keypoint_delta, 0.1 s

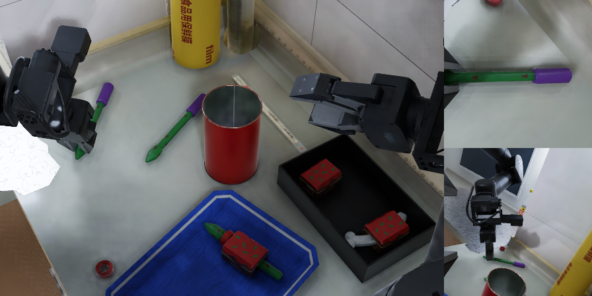R 103 536 530, -82 29 48, 43 88 21, 56. L -233 807 705, 7 94 34, 98 0 -20, 16. Camera 829, 0 76 65, 100 0 0

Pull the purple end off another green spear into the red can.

R500500500498496499502504501 L500500500484500503516500497
